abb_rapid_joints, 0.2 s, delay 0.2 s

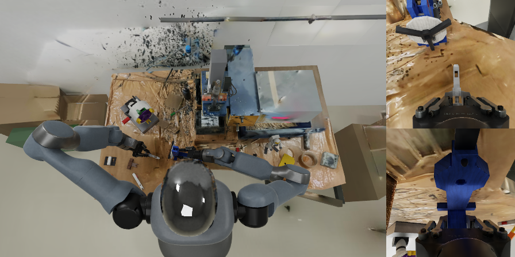R joints -32 43 -45 111 -148 13 13, 309 89 30, 20 85 -49, -97 23 0, 34. L joints 113 44 -29 -108 -38 -19 24, 301 254 38, -10 -43 -90, -94 33 -5, 16. Camera -16 -15 1283, 36 1 -93, -1 -100 -1
T_ROB_R: MoveAbsJ [-31.9,42.6,-45.4,110.6,-147.7,12.9,12.8], vmax, fine, tool0;
T_ROB_R: g_MoveTo 33.9;
T_ROB_L: MoveAbsJ [112.5,43.9,-29.0,-108.3,-38.2,-18.9,24.0], vmax, fine, tool0;
T_ROB_L: g_MoveTo 15.9;

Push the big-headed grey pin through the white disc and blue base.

T_ROB_R: MoveAbsJ [-29.8,42.0,-47.4,111.4,-146.2,12.6,11.5], vmax, fine, tool0;
T_ROB_R: g_MoveTo 18.3;
T_ROB_L: MoveAbsJ [103.5,38.3,-22.7,-115.2,-30.8,-17.1,19.6], vmax, fine, tool0;
T_ROB_L: g_MoveTo 0.0;
